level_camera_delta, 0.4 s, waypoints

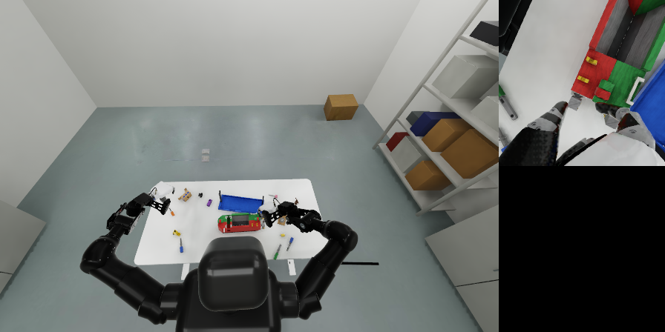R 89 1028 447, -31 91 -27, -47 10 88, 30, tips -1 123 193, 0 172 211, -15 121 160, -37 126 155, -59 132 151. L -434 956 550, 8 98 19, 39 -20 90, 30, tips 5 104 200, 7 168 213, 18 115 159, 40 119 155, 62 123 151. Camera 1141, 1 77 63, 100 -2 0

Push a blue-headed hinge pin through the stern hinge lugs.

R624506445523454489506t500501500i500500500 L500500500500500500505t500500500i500500500
